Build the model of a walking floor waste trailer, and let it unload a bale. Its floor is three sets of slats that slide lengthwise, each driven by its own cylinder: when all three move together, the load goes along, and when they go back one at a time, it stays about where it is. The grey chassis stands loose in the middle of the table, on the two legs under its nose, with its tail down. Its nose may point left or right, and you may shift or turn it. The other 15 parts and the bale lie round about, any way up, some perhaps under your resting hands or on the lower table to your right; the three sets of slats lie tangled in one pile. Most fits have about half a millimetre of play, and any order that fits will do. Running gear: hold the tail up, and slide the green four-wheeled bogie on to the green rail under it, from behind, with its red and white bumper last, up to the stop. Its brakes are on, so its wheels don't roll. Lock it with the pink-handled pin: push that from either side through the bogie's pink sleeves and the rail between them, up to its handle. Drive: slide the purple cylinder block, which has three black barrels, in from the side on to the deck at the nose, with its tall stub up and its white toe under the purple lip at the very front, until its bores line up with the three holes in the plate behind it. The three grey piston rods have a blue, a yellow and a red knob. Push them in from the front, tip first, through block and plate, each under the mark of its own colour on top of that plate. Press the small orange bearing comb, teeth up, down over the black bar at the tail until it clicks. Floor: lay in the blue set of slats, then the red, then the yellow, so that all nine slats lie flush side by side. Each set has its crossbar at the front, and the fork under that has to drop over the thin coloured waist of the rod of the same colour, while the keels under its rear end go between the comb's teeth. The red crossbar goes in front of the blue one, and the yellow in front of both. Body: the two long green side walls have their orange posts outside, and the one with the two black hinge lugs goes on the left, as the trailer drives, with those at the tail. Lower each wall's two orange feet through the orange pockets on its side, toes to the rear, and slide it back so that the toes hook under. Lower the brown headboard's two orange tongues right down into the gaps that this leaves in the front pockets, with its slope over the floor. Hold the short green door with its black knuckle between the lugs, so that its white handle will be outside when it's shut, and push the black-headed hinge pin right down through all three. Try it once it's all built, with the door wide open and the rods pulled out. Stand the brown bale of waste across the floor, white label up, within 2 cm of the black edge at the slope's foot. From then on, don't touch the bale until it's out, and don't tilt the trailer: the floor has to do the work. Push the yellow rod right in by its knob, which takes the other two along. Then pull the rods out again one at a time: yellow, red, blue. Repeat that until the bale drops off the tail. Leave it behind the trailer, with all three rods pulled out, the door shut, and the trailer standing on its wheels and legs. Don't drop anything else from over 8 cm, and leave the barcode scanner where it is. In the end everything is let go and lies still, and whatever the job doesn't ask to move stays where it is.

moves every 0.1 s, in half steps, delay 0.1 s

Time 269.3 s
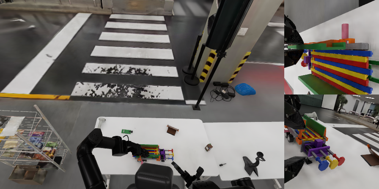C546 R576815352450539577547587486059e647720284 L524810368571570498502500600009e428703340

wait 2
L500504502
L500512502
L500510500
L500510498
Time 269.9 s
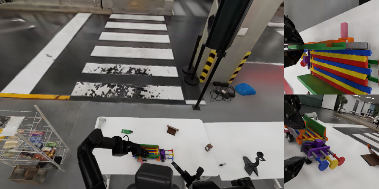C546 R576815352450539577547587486059e647720284 L524812368571570498502500600009e429703340

L500512500
L500510500
L498510500
L498512500
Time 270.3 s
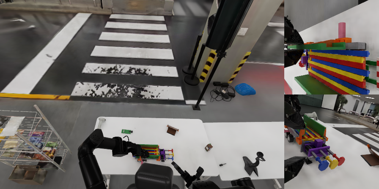C546 R576815352450539577547587486059e647720284 L524813368571570498502500600009e429705340

L498512500
L498512500
L498514500
L498512500
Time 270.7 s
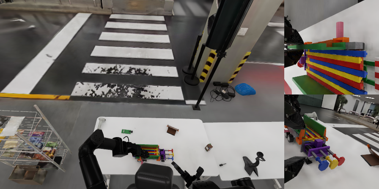C546 R576815352450539577547587486059e647720284 L524816368571570498502500600009e430706340

L498506500
hold
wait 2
L498506500
L500512500
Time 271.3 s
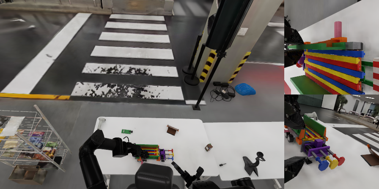C546 R576815352450539577547587486059e647720284 L524817368571570498502500600009e430707340

L500510500
hold
L492502499
L486502500
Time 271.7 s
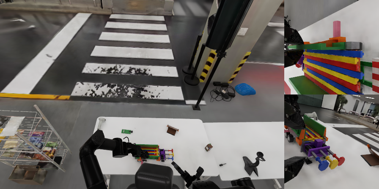C546 R576815352450539577547587486060e647720284 L524818368571570498502500600009e430708340

L486502500
L486502500
L482502500
L484502500
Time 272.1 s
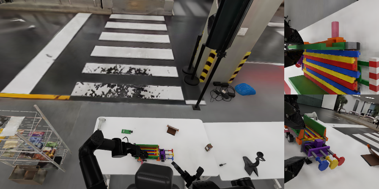C546 R576815352450539577547587486060e647720284 L522818368572570498502500600009e429708340

L492502499
L496502499
L496502499
L496502499
L496502499
L496502501
L496502501
L496502501
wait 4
R510494527495510505474 L498502500500500502524
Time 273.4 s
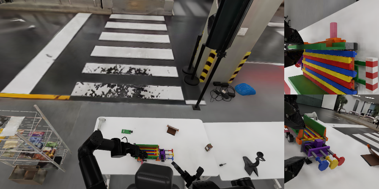C546 R576815352450539577547587486060e647720284 L521818368571570498502500600009e428708339

R522488556491520507474 L498502500500500500524
R520478572493522509479 L502498500500500500521
R518482570491520511492 L506496499500500498508
R520488570491522511500 L506496499
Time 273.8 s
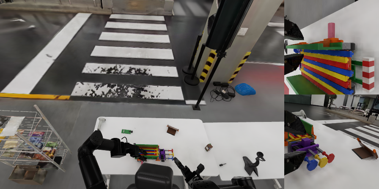C546 R581814362458542580540588474035e647719285 L520818368571571498502500600031e428708339

R520488570493522509500 L504496501
R515494569491520509500 L492486501
R518498572491522511500 L480476501
R520498572493522509500 L472474502
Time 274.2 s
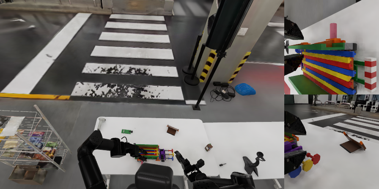C546 R586814375469546583528588462035e646719289 L520816368571570498502500600032e427707339

R518502570491520509500 L472476500
R520504572491522509500e488524518 L472474500
R520504572493522509500e486528516 L472474500
R521508568491522511500 L484486500
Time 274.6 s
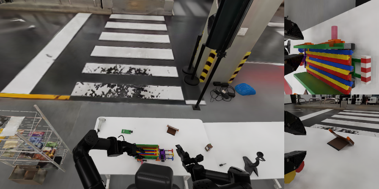C546 R591815389479550584516586452035e644722294 L514811368571570498502500600032e423703337

R524510569489522510500 L494496499
R522504572491522509500
R520502572493522509500e476540517
R522506572491524509500e472548514
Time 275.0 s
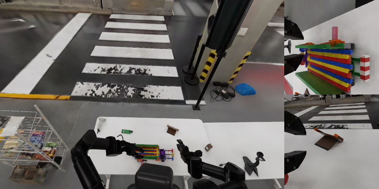C546 R595817403489556582502583444035e640727299 L513810368571570498502500600032e421701336

R523510567491524509500
R523514567491524509500
R525520567491524509500
R523520564493522509500
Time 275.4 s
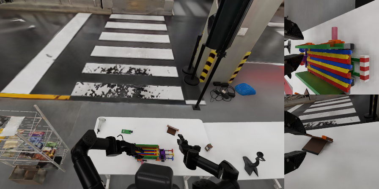C546 R600820416498561579487578439035e634735303 L513810368571570498502500600032e421701336

R517516538495514505500
R512516531495512505500
R511518533495512505500e463540507
R509514533497510505500e460542505
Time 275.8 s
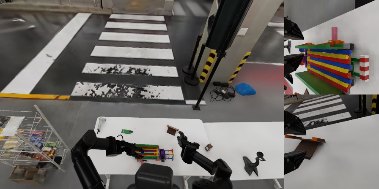C546 R604823425504565576477575437035e628741308 L513810368571570498502500600032e421701336

R511518521497510505500
R510516517497508505500
R502510516499506504500
R502504516498506502500e474524500
